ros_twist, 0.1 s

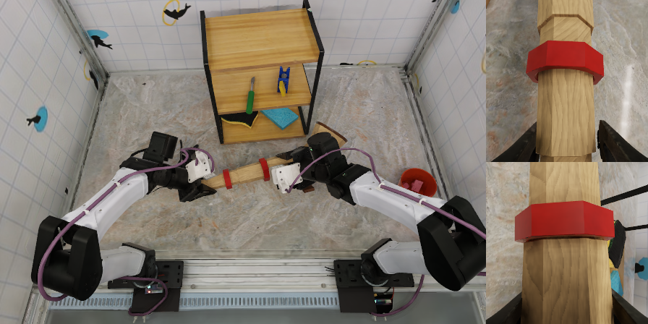R 276 -72 122, 48 63 -62, 68 17 71, 54. L 221 128 114, 15 -68 -72, -97 -24 3, 42. Camera -179 5 951, 49 3 -87, 0 -100 -4

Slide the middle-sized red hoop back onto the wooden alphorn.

right_twist: {linear: {x: 0.000, y: 0.000, z: 0.000}, angular: {x: 0.01, y: 0.01, z: 0.02}}
right_gripper: {position: 0.041}
left_twist: {linear: {x: 0.000, y: -0.002, z: 0.004}, angular: {x: 0.00, y: 0.00, z: 0.00}}
left_gripper: {position: 0.043}
